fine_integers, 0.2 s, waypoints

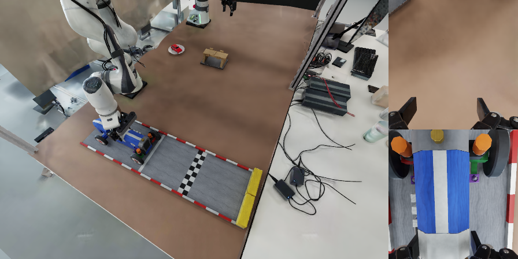R 272 -882 90, -1 0 -100, 5 -100 0, 72. L 323 335 222, 0 0 -100, -87 49 0, 87. Camera 846 -1128 869, -28 48 -83, 87 49 -2
27190,-88211,8952,31379,844,-222,7154,32267,33541,22228,-15939,27070,-56,8720

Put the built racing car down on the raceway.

27007,-88082,9713,31413,799,-204,8800,32267,33546,22234,-15957,27032,22,8762
